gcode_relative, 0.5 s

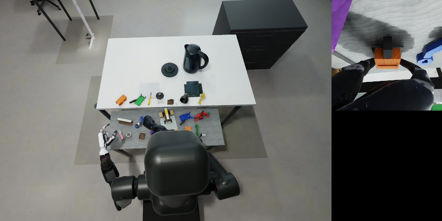R 452 162 -56, 60 -11 -80, 20 98 2, 38, tips 0 95 168, -4 155 182, -10 98 117, -31 99 119, -48 100 120. L 331 376 161, 71 -70 1, 64 65 42, 51, tips -8 103 160, -6 176 167, 8 110 110, 33 113 109, 41 114 111. Camera 40 24 1092, 40 1 -92, -2 -100 -2

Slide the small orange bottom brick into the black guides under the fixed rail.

T1 G91 G1 X-2.0 Y0.4 Z7.5 A-0.2 B-0.3 C0.2 S0.0
T2 G91 G1 X0.0 Y0.0 Z0.0 A0.0 B0.0 C0.0 S49.4
